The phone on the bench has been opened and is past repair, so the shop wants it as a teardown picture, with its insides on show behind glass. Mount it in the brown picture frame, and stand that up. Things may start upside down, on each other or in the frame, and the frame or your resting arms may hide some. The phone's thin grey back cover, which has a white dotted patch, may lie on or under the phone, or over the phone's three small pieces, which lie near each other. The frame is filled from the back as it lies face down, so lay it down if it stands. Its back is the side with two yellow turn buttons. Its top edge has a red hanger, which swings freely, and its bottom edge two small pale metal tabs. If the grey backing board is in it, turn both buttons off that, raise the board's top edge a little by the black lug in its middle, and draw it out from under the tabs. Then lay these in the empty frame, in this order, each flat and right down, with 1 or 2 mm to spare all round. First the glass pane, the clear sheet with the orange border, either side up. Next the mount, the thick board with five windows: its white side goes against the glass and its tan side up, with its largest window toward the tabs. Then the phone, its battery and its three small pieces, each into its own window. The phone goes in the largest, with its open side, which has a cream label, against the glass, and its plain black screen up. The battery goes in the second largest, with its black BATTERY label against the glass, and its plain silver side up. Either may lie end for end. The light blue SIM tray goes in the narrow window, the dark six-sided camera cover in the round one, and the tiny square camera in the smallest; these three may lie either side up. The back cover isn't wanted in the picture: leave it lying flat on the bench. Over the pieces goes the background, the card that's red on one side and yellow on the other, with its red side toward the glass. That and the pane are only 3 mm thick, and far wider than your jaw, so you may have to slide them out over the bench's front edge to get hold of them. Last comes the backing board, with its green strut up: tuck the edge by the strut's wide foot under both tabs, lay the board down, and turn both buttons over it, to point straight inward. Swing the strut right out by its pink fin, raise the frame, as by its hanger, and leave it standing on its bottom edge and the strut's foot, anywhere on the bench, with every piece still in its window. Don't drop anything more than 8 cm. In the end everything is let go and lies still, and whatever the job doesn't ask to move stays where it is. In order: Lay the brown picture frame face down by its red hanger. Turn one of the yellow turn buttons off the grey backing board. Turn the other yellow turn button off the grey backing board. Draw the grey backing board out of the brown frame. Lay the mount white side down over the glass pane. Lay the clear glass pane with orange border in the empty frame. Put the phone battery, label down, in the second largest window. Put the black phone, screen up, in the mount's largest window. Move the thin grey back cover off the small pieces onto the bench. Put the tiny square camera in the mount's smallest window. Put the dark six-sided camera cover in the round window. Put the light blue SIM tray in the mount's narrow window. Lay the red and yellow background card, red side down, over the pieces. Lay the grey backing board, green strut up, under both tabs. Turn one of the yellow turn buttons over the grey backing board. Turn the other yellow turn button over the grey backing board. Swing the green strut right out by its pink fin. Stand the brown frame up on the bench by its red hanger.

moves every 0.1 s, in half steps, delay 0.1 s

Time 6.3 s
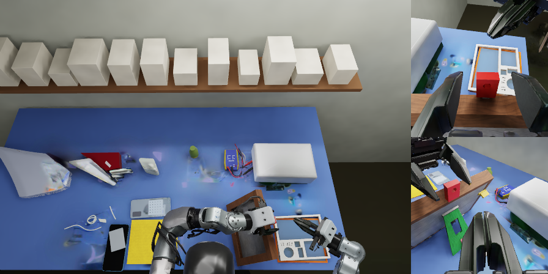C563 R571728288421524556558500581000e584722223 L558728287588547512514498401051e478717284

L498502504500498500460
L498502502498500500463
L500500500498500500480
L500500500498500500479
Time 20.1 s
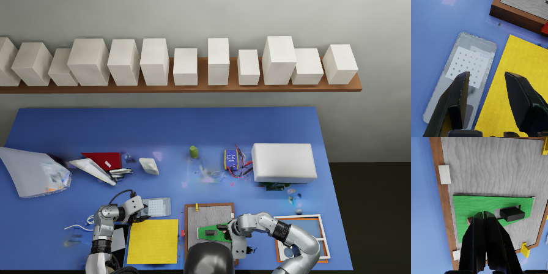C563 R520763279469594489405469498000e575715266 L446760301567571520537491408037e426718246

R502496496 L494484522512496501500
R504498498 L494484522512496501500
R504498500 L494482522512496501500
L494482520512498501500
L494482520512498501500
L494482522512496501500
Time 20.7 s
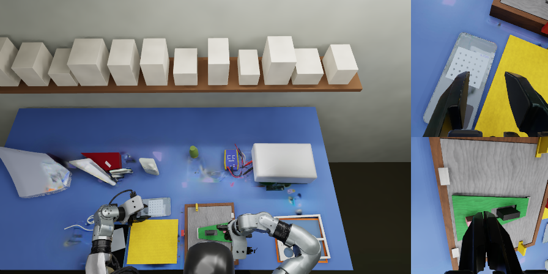C563 R520762278469594488405469498000e575714266 L446760301567571520537491408037e426718246

L494484522512496501500
L494484522512496501500
L494484520512496501500
L496484520512496501500
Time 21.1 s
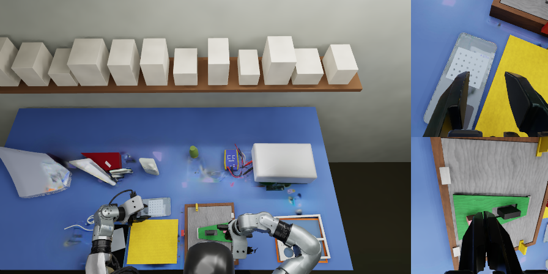C563 R520762279469594488405469498000e575714266 L446760301567571520537491408037e426718246

L494484520512496501500
L494482522512498501500
L494482520510498501500
L494484520510496501500
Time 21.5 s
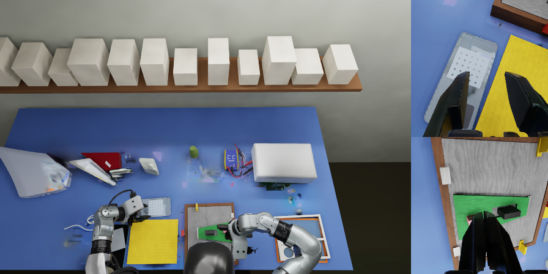C563 R520762279469594488405469498000e575714266 L446759302567571521537492408037e426718246

L495488518510496503500
L495488518510496503500
L495486518510496501500
L495486518510498501500
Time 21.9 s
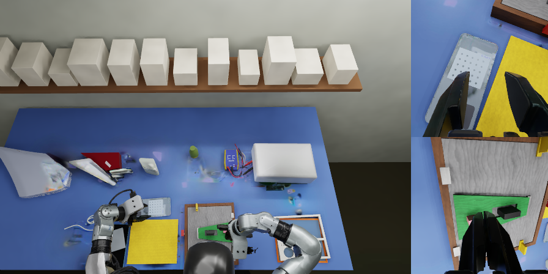C563 R520762279469594488405469498000e575714266 L446760301567571521538492408037e426718246

L495486518510498501500
R464496471481494488514 L492484519512496501500
R428490444462490475509 L495486518510496503500
R396492418443486464515 L495486518510496503500
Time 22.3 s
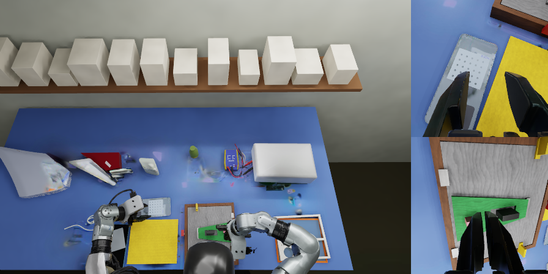C563 R514760275474594480404473496009e568715271 L446760301567571521537491408037e426718246

R397500410437490455508 L494484520512496501500
R410516421443492458512e352506543 L494482520512498501500
R427526438451494462507e368504518 L494482520512498501500
R460524469472500476500 L494482520512498501500
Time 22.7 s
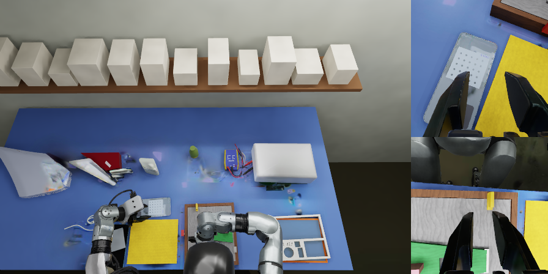C563 R497761261498585448400494494023e546718280 L446760301567571521538492408037e426718246

R483512487487500489500 L494484520510498501500
L494484520510496501500
L494486520510496503500
L493488517510496503500
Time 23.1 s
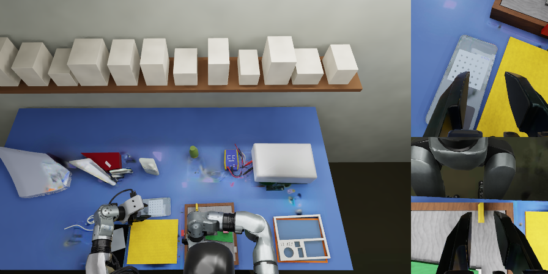C563 R495763259501582443400498496023e539718281 L446759301568571521537492408037e426718246

L493486517510496503500
L493486517510496503500
L493486517510496503500
L493486517512498503500
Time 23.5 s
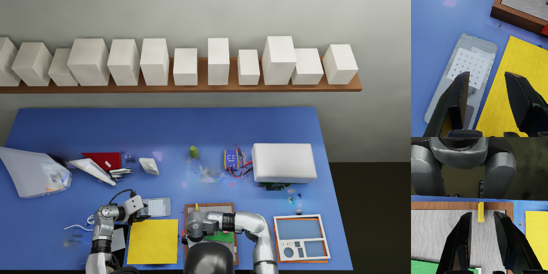C563 R495762259502582443400498495023e539718281 L446760301567571521538491408037e426718246

L493486517512498501500
L493484517512498501500
L492484519510496503500
L494486520510496503500
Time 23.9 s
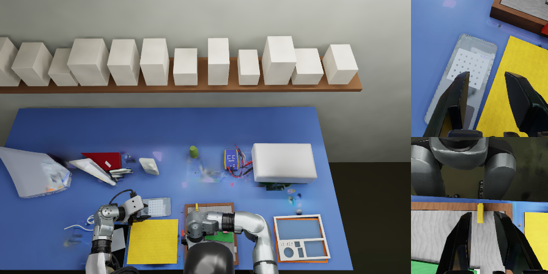C563 R494762259502582443400498494023e539718281 L446760301568571521537492407037e426718246

L494486520510496503500
L492486519510496503500
L492484519510496503500
R501514490 L492484519512496501500
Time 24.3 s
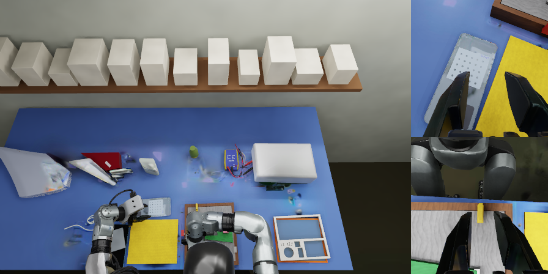C563 R494762259502582443400498494023e539718281 L446760301567571521538491408037e426718246

R503528482 L492484519512496503500
R503536482 L494484520512498503500
R503536486e498496502 L494484520512498501500
R500534494e494488504 L495484518510498501500
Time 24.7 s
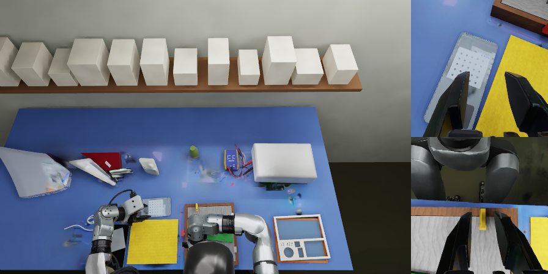C563 R495767256502582443400498494023e539719280 L446760301567571521538492408037e426718246

R502532496 L492484519510496501500
R502520496 L495486518510496503500
R500510496 L494486520510496503500
R500504498500502500494 L495486518510496503500
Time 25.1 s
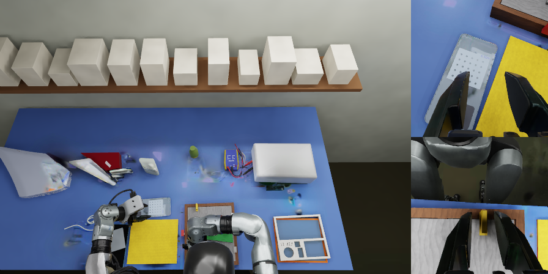C563 R495770256503583444400499494023e537718281 L446760301567571521538491408037e426718246

R500504498500502500494 L494484520512498501500
R500502498500502500488 L495484518512498501500
R502502498500500500490 L494484520512498501500
R502502500500500500492 L494486520510496501500
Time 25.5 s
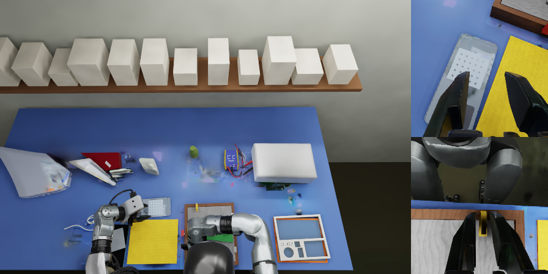C563 R495770256502583444400499494009e537718281 L446760301567571521537492408037e426718246

R502502500500500500495 L492484519510496501500
R502502500500500500495 L495486518510496501500
R502502500500500500495 L495486518510496501500
R502502500500500500504 L494486520510496503500
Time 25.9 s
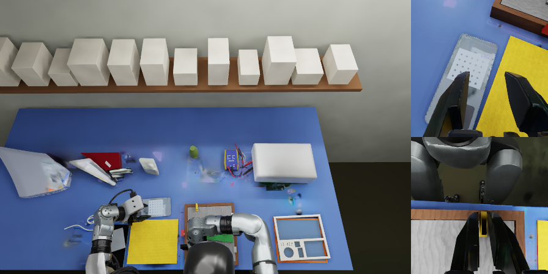C563 R495770256502583444400499494009e537718281 L446760301567571521537492408037e426718246

L494484520510496501500
L494484520512496501500
L495486518512498501500
L494486520512498501500
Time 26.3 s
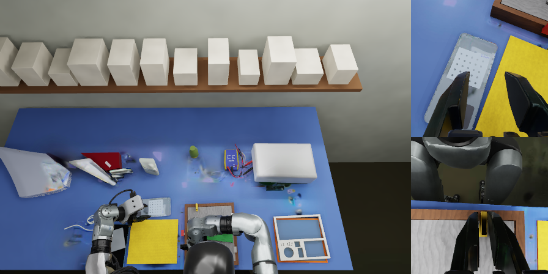C563 R495770256502583444400499494009e537718281 L446760301567571521538491408037e426718246

L494484520512498501500
L494484520510496503500
L495486518510496503500
L492486519510496503500
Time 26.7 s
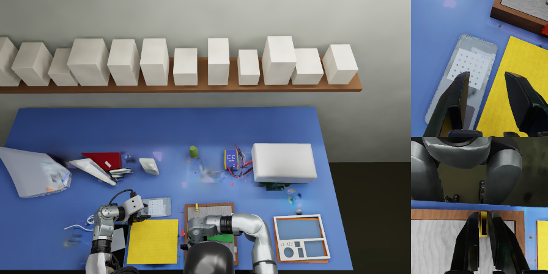C563 R495770256502582443400498494009e538719281 L446760301567571521538491408037e426718246

L495484518512498501500
L493484517510498501500
L492486519512496503500
L494484520510496503500
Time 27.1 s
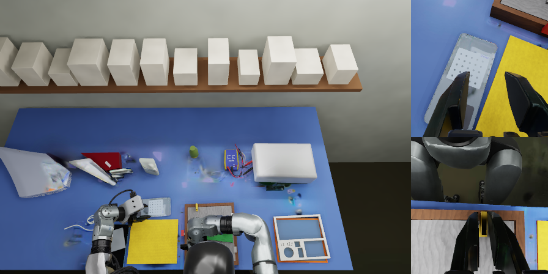C563 R495770256502582443400498494009e538719281 L446760301568571521537492407037e426718246

L494486520510496503500
R498502500505480516500 L494484520510496501500
R498502500512458533500 L494484520512498501500
R496502500517442543500 L492484519512498503500
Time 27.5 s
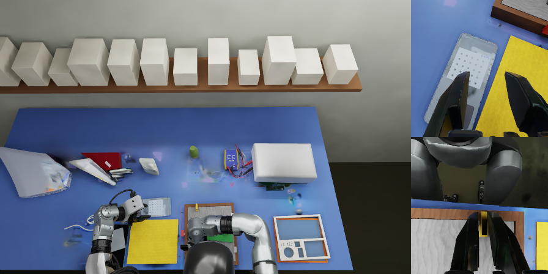C563 R495771256501584445402491484009e538719281 L446760301567571521538491408037e426718246

R496502502518438548500 L492484519512498503500
R494502502519438546500 L495486518510496503500
R494502502521436544500 L495486518510496501500
R494504502525436542504 L492486519510496501500
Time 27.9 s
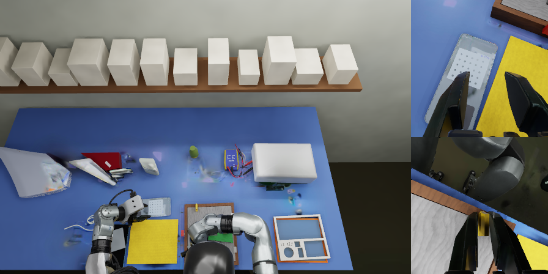C563 R495771256497588453420470449011e538719280 L446760301567571521538491408037e426718246

R494504502525436542500 L494484520512498501500
R494504502527436538500 L494484520512496501500
R494504502529434536500 L495486518510498503500
R494504500529434534504 L494486520510496503500
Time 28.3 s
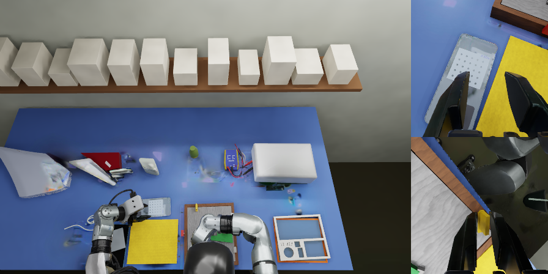C563 R494771257491593464454464419012e537720280 L446760301567571521537491408037e426718246

R494504500530434532500 L494484520512496501500
R494502498530432530500 L493486517510496503500
R494502498532432529500 L495484518510498501500
R494502498528436524500e485514493 L494482520512498501500
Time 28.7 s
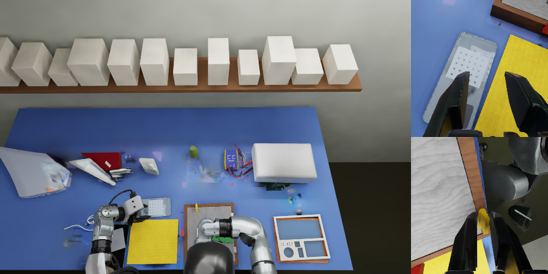C563 R492771257485596476496475403011e536723279 L446760301567571521538491408037e426718246

R496502498526440522500e490498499 L494484520512496501500
R496502498517462513504 L495486518512496503500
R496500498510482507500 L494484520512496501500
R496500498 L494482520512498501500
